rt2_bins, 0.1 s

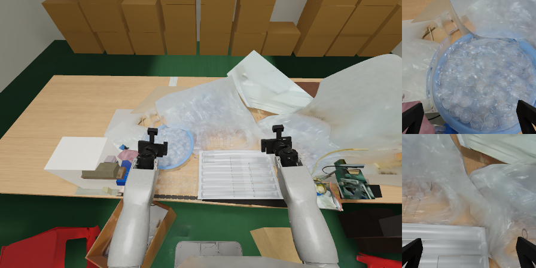R 605 -303 353, 80 -11 -60, 0 -98 18, 89. L 590 296 341, 77 10 -63, 0 -99 -15, 89. Base. Camera 159 59 1064, 56 0 -83, 0 -100 0

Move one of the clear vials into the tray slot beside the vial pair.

0 128 128 128 128 128 128 3 128 128 128 128 128 128 3 132 130 128
